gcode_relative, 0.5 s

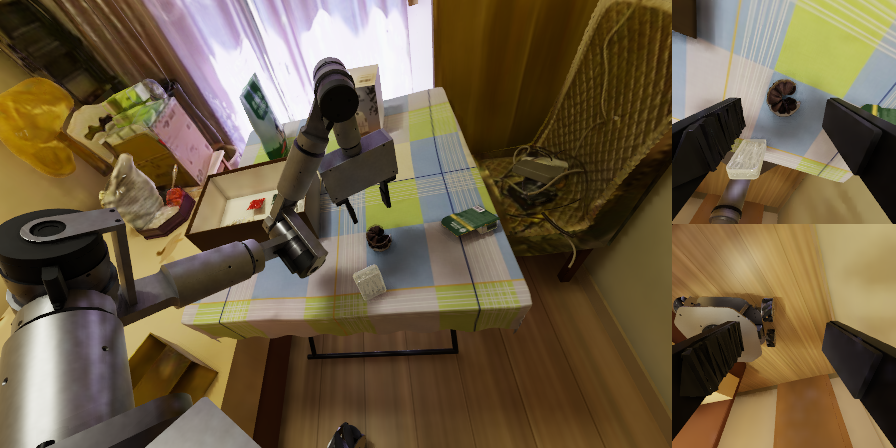R 439 -444 -1, -30 2 -95, 1 -100 -2, 72. L 637 303 121, 2 0 -100, 78 -63 1, 71. Base. Head 35 55. Camera 291 27 596, 44 51 -74, 50 -82 -27

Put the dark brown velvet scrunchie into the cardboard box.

T2 G91 G1 X-8.5 Y-11.3 Z-35.4 A0.3 B1.5 C0.9 S72.0
